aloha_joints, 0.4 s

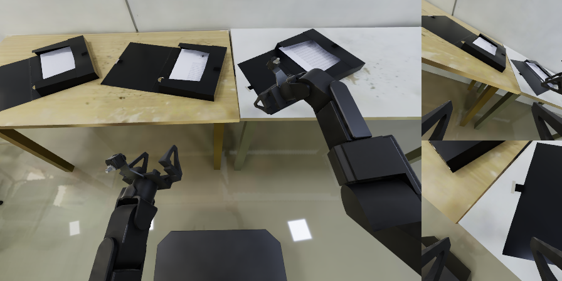R joints -29 15 12 -70 -23 33 59, 665 -166 93, 48 39 -79, 63 -77 0, 100. L joints -25 -1 -2 114 29 -2 -12, 438 167 133, 97 -17 -18, -6 -88 48, 99. Torso joints 60. Base. Camera 216 29 575, 50 0 -86, -2 -100 -1
[-0.443, -0.025, -0.030, 1.994, 0.510, -0.037, -0.205, 0.99, -0.509, 0.260, 0.208, -1.216, -0.398, 0.584, 1.036, 1.00, 0.060, 0.000, 0.000, 0.000]

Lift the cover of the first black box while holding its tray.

[-0.443, -0.024, -0.030, 1.994, 0.510, -0.037, -0.205, 0.99, -0.509, 0.260, 0.207, -1.216, -0.398, 0.584, 1.036, 0.99, 0.060, 0.016, -0.012, -0.009]
